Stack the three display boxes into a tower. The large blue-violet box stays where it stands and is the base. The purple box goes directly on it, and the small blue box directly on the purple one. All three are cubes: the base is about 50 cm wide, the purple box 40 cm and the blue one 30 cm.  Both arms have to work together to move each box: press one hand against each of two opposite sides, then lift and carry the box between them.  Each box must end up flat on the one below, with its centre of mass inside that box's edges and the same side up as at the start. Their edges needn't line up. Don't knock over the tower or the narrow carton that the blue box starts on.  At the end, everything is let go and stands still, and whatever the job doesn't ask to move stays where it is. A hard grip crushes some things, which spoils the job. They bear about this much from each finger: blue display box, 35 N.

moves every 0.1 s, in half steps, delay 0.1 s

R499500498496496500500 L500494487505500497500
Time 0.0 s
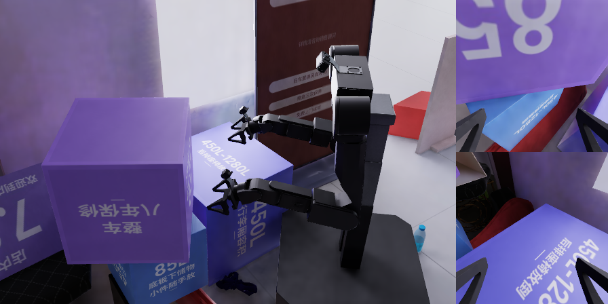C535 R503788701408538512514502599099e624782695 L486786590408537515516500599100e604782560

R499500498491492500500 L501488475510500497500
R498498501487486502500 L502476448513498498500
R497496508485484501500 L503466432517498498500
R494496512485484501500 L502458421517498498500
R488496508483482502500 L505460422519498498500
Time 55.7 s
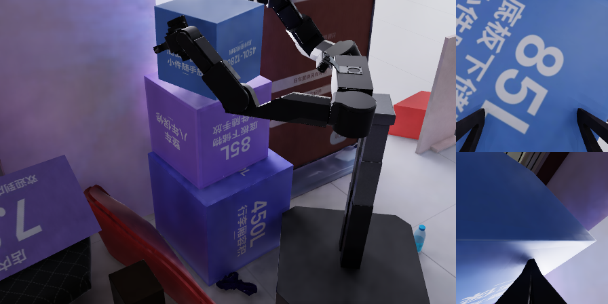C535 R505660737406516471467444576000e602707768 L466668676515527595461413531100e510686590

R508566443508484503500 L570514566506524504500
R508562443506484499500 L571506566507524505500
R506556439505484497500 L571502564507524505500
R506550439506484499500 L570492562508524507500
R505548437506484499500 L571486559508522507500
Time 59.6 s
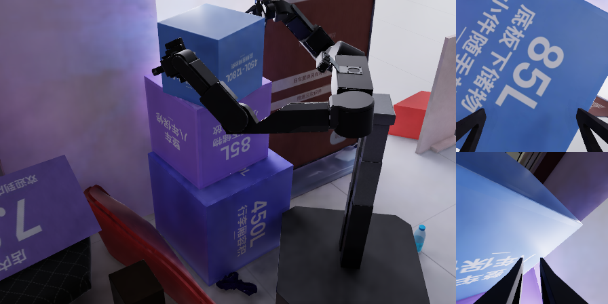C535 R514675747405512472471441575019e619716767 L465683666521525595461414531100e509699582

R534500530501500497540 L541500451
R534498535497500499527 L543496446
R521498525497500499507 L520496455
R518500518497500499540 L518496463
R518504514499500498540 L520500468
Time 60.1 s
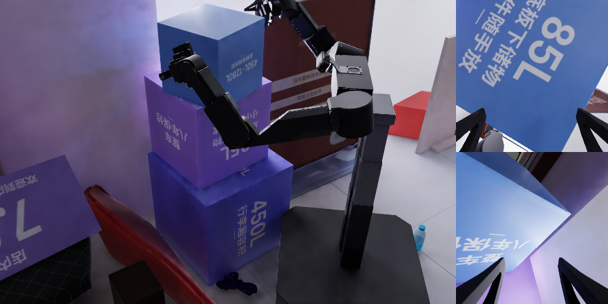C535 R521675754405513473471441575073e623718766 L473682657521525595461413531100e510708574

R518502514498500501527 L517502465
R514502511498498501507 L511504468
R511504508 L509502473
R505508506 L507502477
R506506504 L505502478
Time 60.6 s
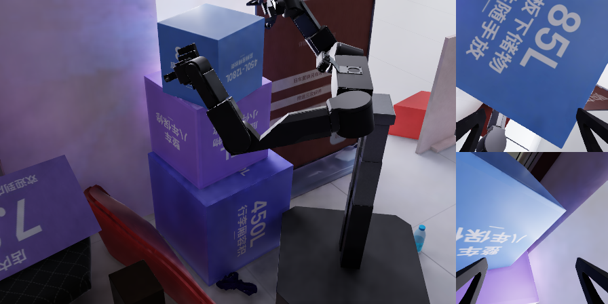C535 R525674757405513473471440574099e625719766 L478682654521525595462413531100e511711571

R507506505 L506504475
R508508507 L506504475
R507508505 L504504476
R503508501 L499504480
R499508498 L497504484
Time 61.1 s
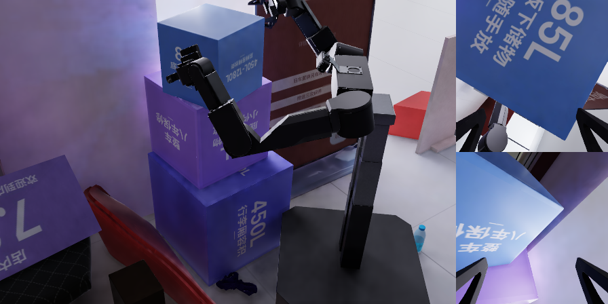C535 R526674758405513473471440574099e625719766 L479682652521525595462413531100e511712570

R499508498 L496504487
R499508498 L496504487
R499508498 L496504487
R499506498 L497504488
L499502494
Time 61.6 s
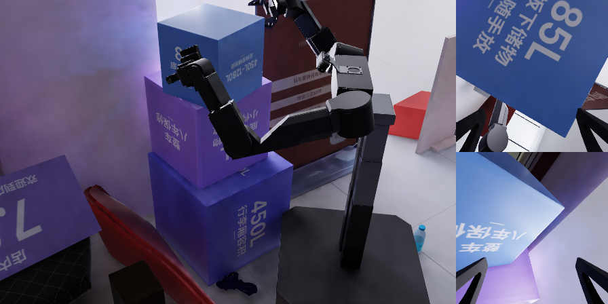C535 R526674758405513472471440575099e625720765 L479682650520525595461413531100e511712569

hold
hold
hold
hold
hold
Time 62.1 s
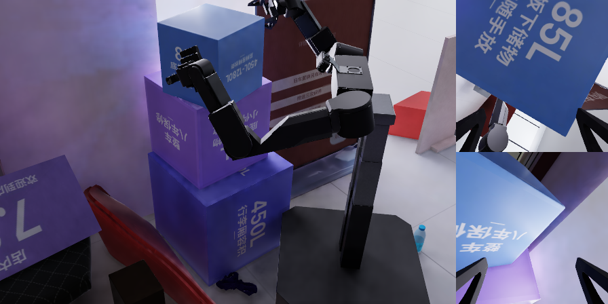C535 R526674758405513472470441575099e625720765 L479683650520525595461413531100e512713568

hold
hold
hold
hold
hold
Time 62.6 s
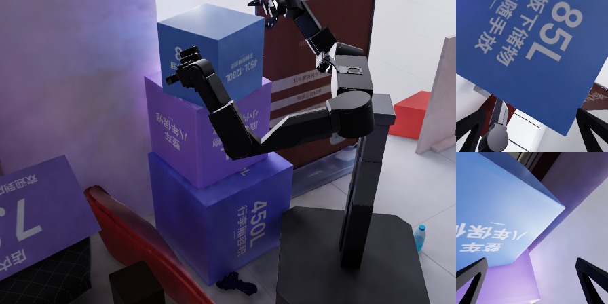C535 R526674758405513472470441575099e625720765 L479683650520525595461413531100e512713568

hold
hold
hold
hold
hold
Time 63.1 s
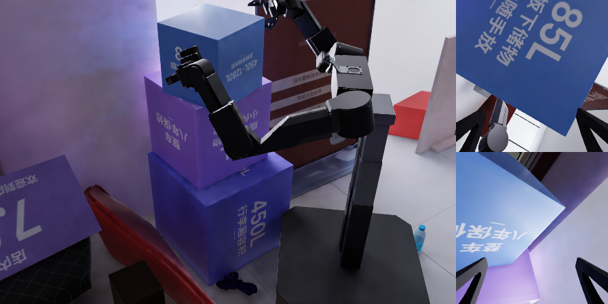C535 R526675758405513472470441575099e625720765 L479683650520525595461413531100e512713568

done
